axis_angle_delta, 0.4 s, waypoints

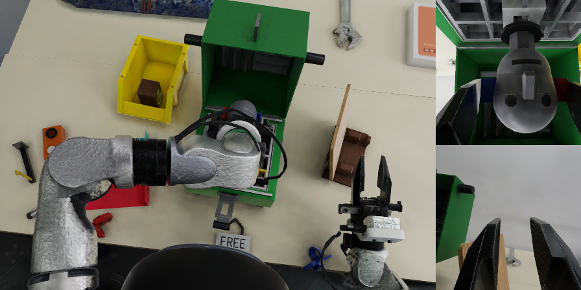R 294 -225 176, 84 9 53, 2 -99 15, 22. L 362 -14 148, 72 -4 -70, 6 100 1, 67. Camera 81 -3 683, 40 4 -92, 11 -99 0

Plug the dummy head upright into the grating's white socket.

right position: 0.0 0.0 0.0; rotation: 0.56 -0.76 0.34 0.2; gripper: 2.2
left position: 0.0 0.1 -1.3; rotation: -0.09 -0.46 -0.88 0.5; gripper: 5.6
